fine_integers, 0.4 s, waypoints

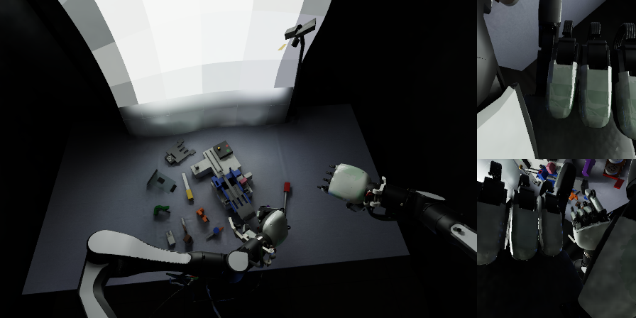R 356 -313 197, -32 36 -88, -67 -74 -6, 55, tips 50 116 67, 57 39 75, 21 75 0, 32 74 -16, 44 72 -32. L 330 -74 101, 15 8 -99, 41 -91 -1, 51, tips 36 -112 69, 39 -39 77, 15 -76 5, 30 -74 -7, 46 -73 -20. Camera 135 9 953, 45 -5 -89, -11 -99 0
35633,-31335,19665,-26582,10040,6413,5488,5013,11564,6712,5720,3875,7459,2090,7517,13,3200,7404,-1576,4392,7231,-3234,32977,-7402,10055,-30144,-6522,-2573,5062,3611,-11181,6902,3946,-3883,7702,1548,-7558,476,3050,-7440,-706,4579,-7291,-1974

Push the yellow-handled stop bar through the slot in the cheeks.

35766,-30781,19978,-26592,9854,6400,5957,5016,11542,6711,5723,3942,7442,2090,7517,12,3200,7404,-1576,4392,7231,-3235,33393,-4714,10843,-30090,-6824,-2266,5658,3617,-11125,6898,3947,-3927,7692,1551,-7559,480,3050,-7440,-706,4579,-7291,-1975
